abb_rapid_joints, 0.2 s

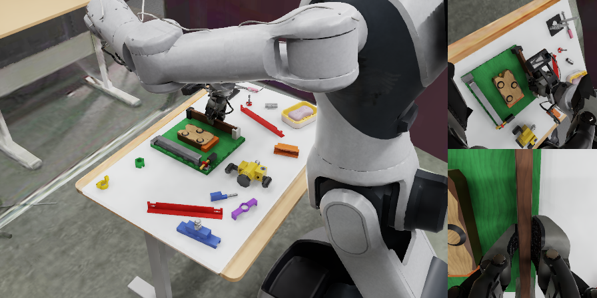R joints -49 -78 40 -68 -55 41 67, 467 -99 38, 26 -2 -96, -4 -100 1, 13. L joints 3 -68 -8 -51 -21 -4 -52, 613 41 313, 27 -64 -72, -42 -75 51, 108. Camera -219 846 883, 43 -64 -64, -83 -56 0
T_ROB_R: MoveAbsJ [-49.4,-78.3,40.3,-67.8,-55.1,41.5,66.5], vmax, fine, tool0;
T_ROB_R: g_MoveTo 12.7;
T_ROB_L: MoveAbsJ [3.4,-68.1,-7.9,-51.1,-20.6,-4.5,-52.1], vmax, fine, tool0;
T_ROB_L: g_MoveTo 108.1;

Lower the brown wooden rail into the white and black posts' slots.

T_ROB_R: MoveAbsJ [-51.0,-79.8,42.9,-66.7,-58.0,39.9,66.6], vmax, fine, tool0;
T_ROB_R: g_MoveTo 0.0;
T_ROB_L: g_MoveTo 109.2;
